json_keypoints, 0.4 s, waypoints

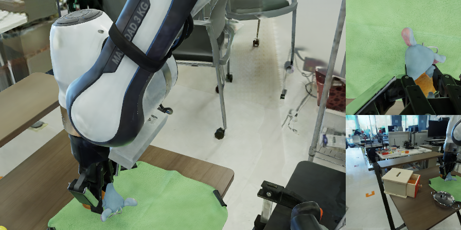R 613 30 67, 0 -1 -100, -20 98 -1, 32. Camera 207 425 601, 46 -71 -54, -84 -54 0
{"arm": {"points": [613.7, 30.8, 187.1, 618.5, 4.8, 67.2, 608.2, 55.4, 66.9]}}

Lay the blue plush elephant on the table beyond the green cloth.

{"arm": {"points": [705.5, -94.2, 186.8, 707.4, -104.6, 66.8, 703.4, -84.6, 66.8]}}
